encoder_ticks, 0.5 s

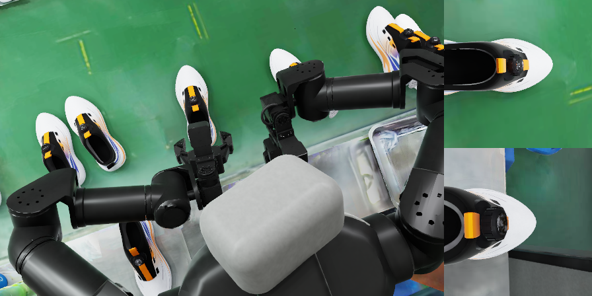R joints -64 -48 100 -106 -8 -31 88, 128 -143 105, -71 1 -70, 3 100 -1, 61. L joints -69 39 -115 -133 97 -14 84, 341 31 122, 64 -10 -77, -15 -99 1, 92. Camera 143 44 1113, 14 -5 -99, -34 -94 0
1322,1502,3187,838,1955,1691,3047,61,1268,2489,736,531,3154,1884,3006,92

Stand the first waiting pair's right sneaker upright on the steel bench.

1303,1521,3229,856,1961,1684,3013,20,1268,2468,735,542,3159,1856,3024,92
